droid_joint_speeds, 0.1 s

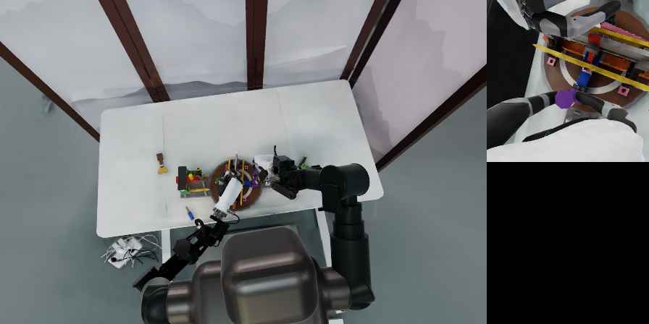R joints 114 -7 -49 90 0 -13 -11, 409 -38 137, -32 42 -85, 94 27 -22, 16, tips -29 134 182, -35 167 190, -34 130 137, -57 133 135, -75 133 133. L joints -11 6 -41 -93 -130 -11 15, 422 65 154, 87 22 -45, 30 -95 12, 26, tips 47 129 181, 54 171 190, 48 129 136, 70 130 131, 89 132 128. Camera 40 19 1244, 36 -2 -93, -8 -100 -2

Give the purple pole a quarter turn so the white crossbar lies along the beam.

[-0.17, -0.19, 0.12, -0.25, -0.79, 0.47, 0.25, 1.00, 0.000, 0.000, 0.000, 0.000, 0.000, 0.000, 0.000, 0.000, 0.000, 0.000, 0.000, 0.000, 0.000, 0.000, 0.000, 0.00, 0.00, 0.00, 0.00, 0.00, 0.00, 0.00, 0.67, 0.000, 0.000, 0.000, 0.000, 0.000, 0.000, 0.000, 0.000, 0.000, 0.000, 0.000, 0.000, 0.000, 0.000, 0.000]
